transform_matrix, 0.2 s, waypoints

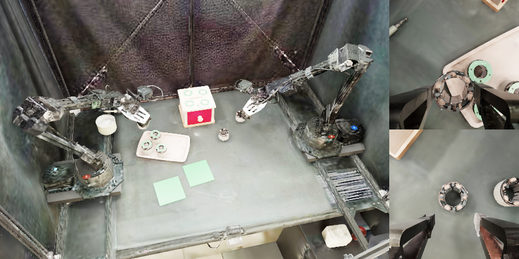R 188 -208 64, 35 23 -91, 58 -82 2, 52. L 181 268 108, 26 -29 -92, -75 -66 0, 46. Camera -703 218 1040, 65 -13 -75, -20 -98 0
right matrix: 0.738 0.577 0.351 0.188 0.529 -0.817 0.231 -0.208 0.419 0.015 -0.908 0.064; gripper: 0.052
left matrix: 0.611 -0.749 0.257 0.181 -0.691 -0.663 -0.288 0.268 0.386 -0.002 -0.923 0.108; gripper: 0.046

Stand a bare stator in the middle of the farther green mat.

right matrix: 0.738 0.577 0.350 0.188 0.528 -0.817 0.231 -0.208 0.419 0.015 -0.908 0.064; gripper: 0.053
left matrix: 0.500 -0.839 0.213 0.138 -0.778 -0.544 -0.315 0.260 0.380 -0.008 -0.925 0.107; gripper: 0.032
